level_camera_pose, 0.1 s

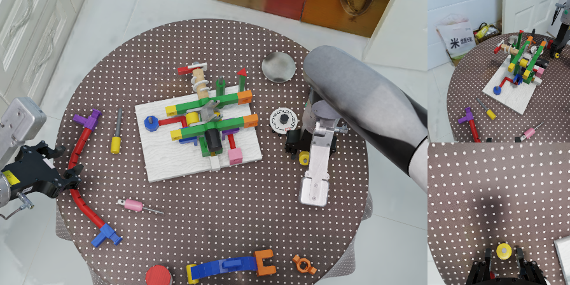R 171 1045 331, -2 99 -10, -99 0 14, 37. L -232 889 268, 48 73 48, 71 0 -71, 35. Camera 1075, 0 95 32, 100 0 0
R543761333498599490401500514037 L442722317548573548571500429035

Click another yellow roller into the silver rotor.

R543764332498599490401500514038 L442722317548573548571500430036
